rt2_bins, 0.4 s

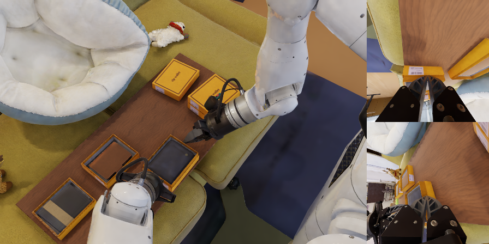R 417 -78 62, 56 54 -63, -24 -62 -75, 0. L 424 64 63, 27 -57 -78, 96 25 15, 0. Camera 114 362 974, 32 -45 -83, -81 -59 0

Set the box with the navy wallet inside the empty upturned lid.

0 143 127 127 129 128 130 255 142 129 127 129 127 130 255
